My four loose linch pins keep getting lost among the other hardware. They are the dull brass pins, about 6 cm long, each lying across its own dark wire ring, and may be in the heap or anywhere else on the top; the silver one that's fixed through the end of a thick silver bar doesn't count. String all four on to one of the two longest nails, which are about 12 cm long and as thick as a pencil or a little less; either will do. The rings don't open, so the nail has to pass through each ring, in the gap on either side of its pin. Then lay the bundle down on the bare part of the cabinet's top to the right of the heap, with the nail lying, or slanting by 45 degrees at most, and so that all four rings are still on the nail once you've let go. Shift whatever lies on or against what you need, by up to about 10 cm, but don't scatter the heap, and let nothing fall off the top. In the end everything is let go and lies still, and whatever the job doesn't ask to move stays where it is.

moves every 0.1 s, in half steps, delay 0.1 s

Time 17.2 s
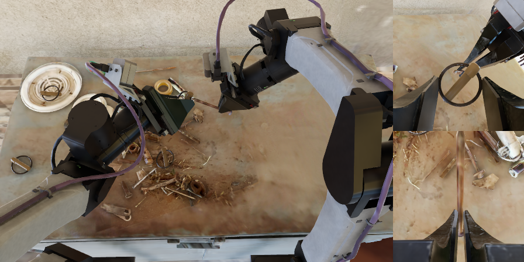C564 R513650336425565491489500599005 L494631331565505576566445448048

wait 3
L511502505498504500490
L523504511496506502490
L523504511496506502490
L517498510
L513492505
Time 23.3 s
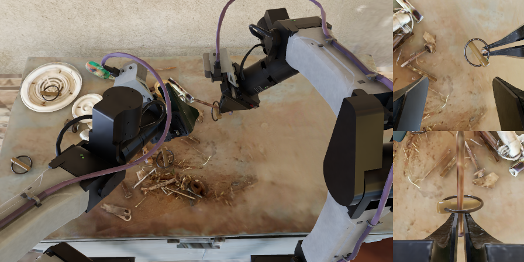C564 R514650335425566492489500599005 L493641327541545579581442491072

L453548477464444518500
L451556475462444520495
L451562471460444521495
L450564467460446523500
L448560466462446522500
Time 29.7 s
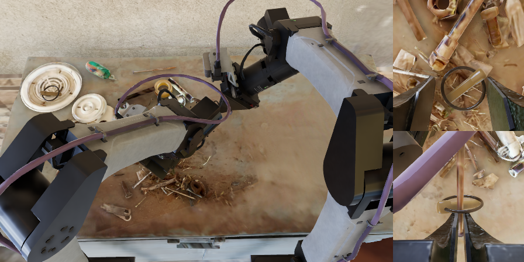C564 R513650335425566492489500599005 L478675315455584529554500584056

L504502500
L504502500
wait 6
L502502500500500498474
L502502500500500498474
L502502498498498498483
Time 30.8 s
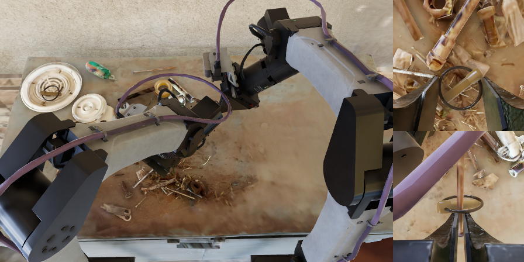C564 R513650335425566492489500599005 L479675316455584530555500584047

L500502496498498498485
L500502498498498498485
L500502496498498498485
L509458493497496494490
L517416490497496492490
L514396500492490481490
L499390506489486473490
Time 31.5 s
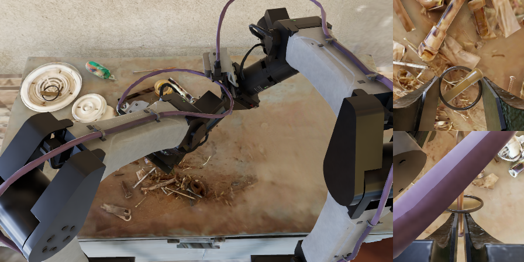C564 R513650335425566492489500599005 L483671317460587529554497584046

L481416494488488481490
R504506500 L475432493495492489490
R508512495499498494495 L486438498503498494490
R508512495499498494495 L494442499506502495490
R508512495499498494495 L492442503508502495490
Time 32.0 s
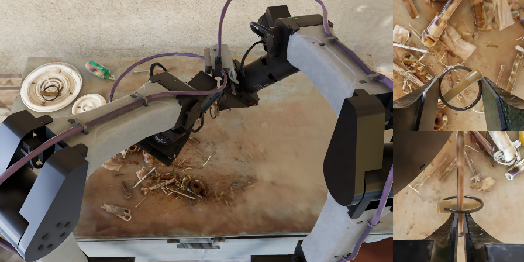C564 R513648336423564492490500600005 L483666316465592518548501588046

R508512495499498494495 L492442505510502497490
R508512495499498494495 L495446509511500495490
R505512493497498494495 L502454516513500494490
R501510494 L502472514512500497490
R495502494 L492506497
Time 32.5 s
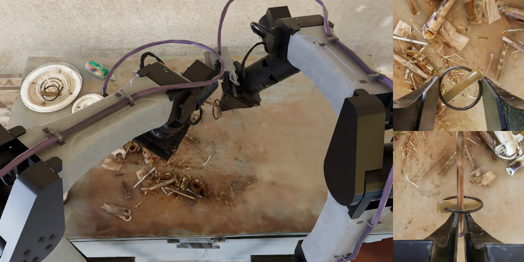C564 R514649336426566492489499599005 L484657318470592523548494587046

R494500497 L485524490493500509490
R494500499 L485526490493500509490
R494500499 L487526489493500509490
R494500501 L487522493495500509490
R496498500 L492516497497500506490
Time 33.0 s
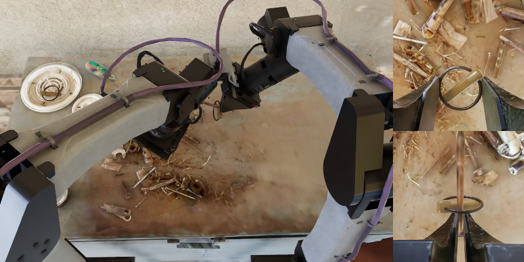C564 R514650336426567492488499599005 L483657317469592523549494587046

R496498500 L496510498
R496498500 L498504500
R496498500
R496498500
R498496502
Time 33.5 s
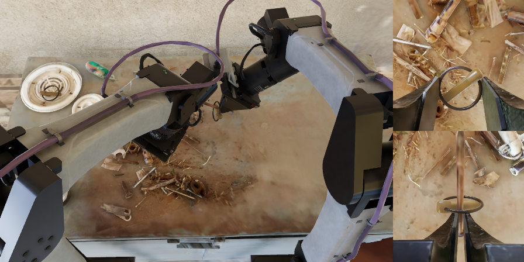C564 R514650335426566491488500599005 L482659317467592522549496587046

hold
hold
hold
hold
L493484507496492484490
L485466512491486471490
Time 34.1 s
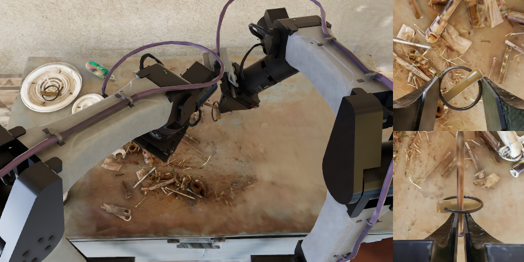C564 R513650335425566491488501599005 L482659317467592522549496587046

L482448516489480457490
L492430515488480447490
L510414515491482441490
L520408514491482439490
L532418513489482437490
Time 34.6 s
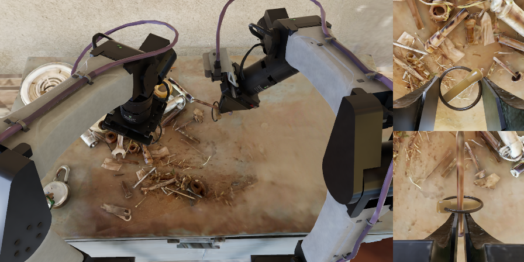C564 R513650335425566491488501599005 L474655323483598511532495595046

L542426511487482437490
L554434518487482437490
L565444523485482437490
L560460515486488449490
L561466507487494459490
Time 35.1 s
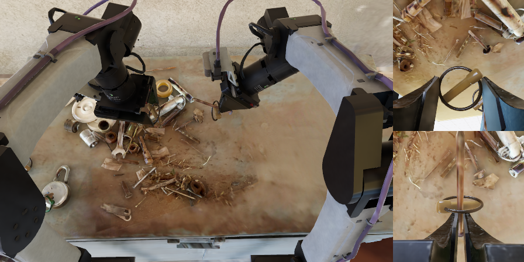C564 R513650335425566491488501599005 L476646330510599507517492598046

L563464503492498467490
L561460507495498470490
L557464506497498474490
L555466504495500476490
L552468500495500476490
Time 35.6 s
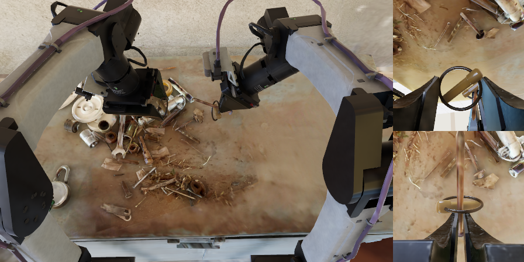C564 R513650335425566491488501599005 L481645332520598504515493599046

L551466502498500478490
L548468501496500478490
L551466502498500478490
L544468501498500480490
L540470496496500480490
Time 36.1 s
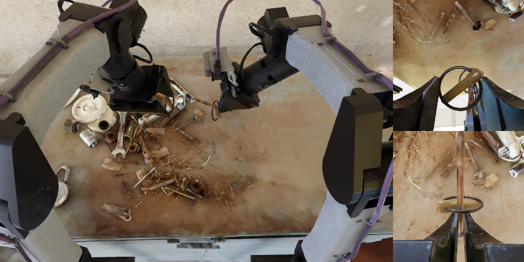C564 R513650335425566491488501599005 L485644334524597503515493599046

L536470496498500482490
L534470498498500482490
L532470496498500484490
L532470496498500484490
L530474495496500484490
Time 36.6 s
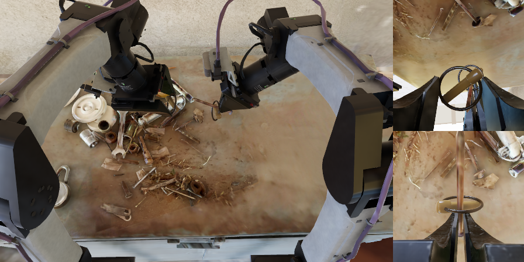C564 R513650335425566491488501599005 L486643334526597504515492599046

L521484494497500488490
L511492493495500492490
L504498496
hold
hold
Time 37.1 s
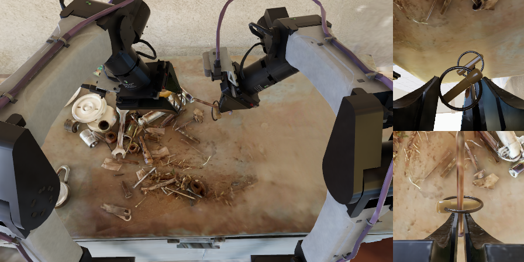C564 R513650335425566491488501599005 L490640333532595502514493599046

hold
hold
L514494500504504502490
L530488499506510499490
L528490499506508499490
L516496498504504502490
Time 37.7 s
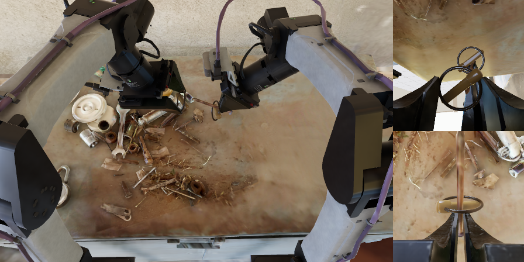C564 R513650335425566491488501599005 L492639333532595502517492598046

hold
hold
L508510503498502502490
L517518504498506502490
L517518504498506502490
L510512501
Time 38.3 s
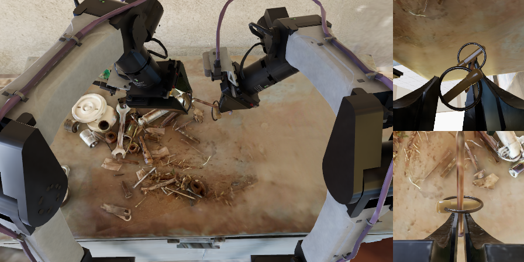C564 R513650335425566491488501599005 L495640333532595501519493598046

L517514504500504502490
L525518507500506502490
L531526509498508502490
L521520508498506502490
L517516508
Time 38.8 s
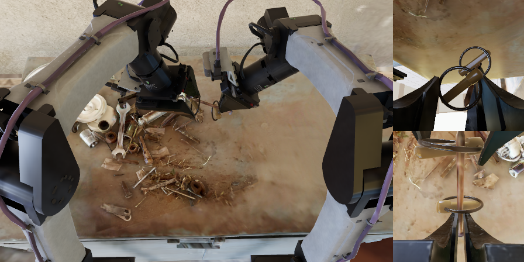C564 R513650335425566491488501599005 L499644333531595496523496597046

L513510509502504502490
L517510508
L517514508500504502490
L515514506
L515514508500504502490
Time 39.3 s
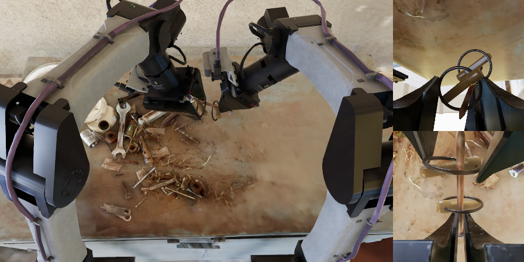C564 R513650335425566491488501599005 L502647333530595494526498597046

L513512507
L509508505
L502506504
L500504504
L500504504
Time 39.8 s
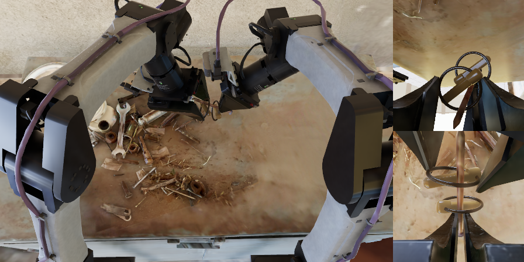C564 R513650335425566491488501599005 L504648334530595493527498596046

L500502504
L500504504
L500504504
L500502504
L500502504
L500502504
L500502504
L498502504
L498502504
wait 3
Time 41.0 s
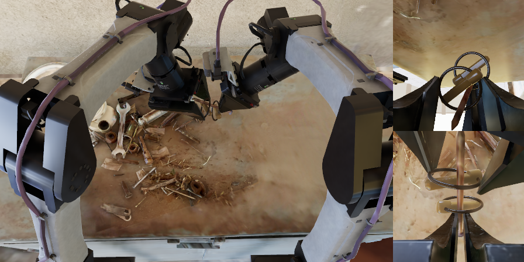C564 R513650335425566491488501599005 L505648334530595494527498596046

hold
hold
L500500500500500500526
L500500500500500500526
L500500500500502500521
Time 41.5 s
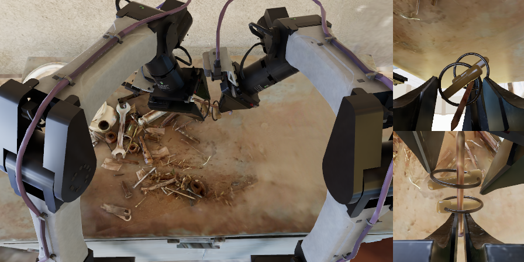C564 R513650335425566491488501599005 L504649334530595494527498596060

hold
hold
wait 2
L463470494
L426438488
L402434491500500504500
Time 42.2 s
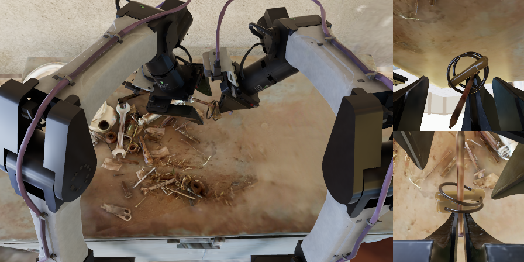C564 R513650335425566491488501599005 L503648335529595494528497596071

L390436490501498506500
L398440485503502508500
L404460489505504511500
L405476495508502515500
L401488501510502519500
